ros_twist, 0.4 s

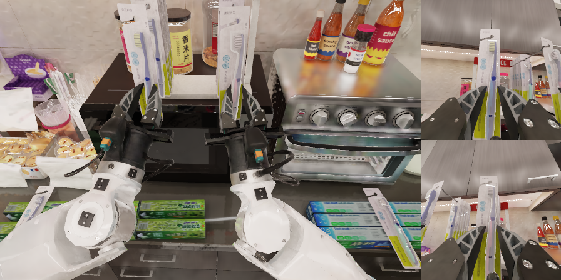R 524 -67 426, 83 18 54, 21 -98 0, 20. L 517 111 429, 90 -11 42, -12 -99 1, 20. Camera 82 -42 696, 74 5 -68, 6 -100 0

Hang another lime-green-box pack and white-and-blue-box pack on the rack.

right_twist: {linear: {x: 0.003, y: 0.000, z: 0.004}, angular: {x: 0.00, y: 0.03, z: 0.01}}
right_gripper: {position: 0.000}
left_twist: {linear: {x: 0.003, y: -0.001, z: 0.007}, angular: {x: 0.00, y: 0.02, z: 0.01}}
left_gripper: {position: 0.000}
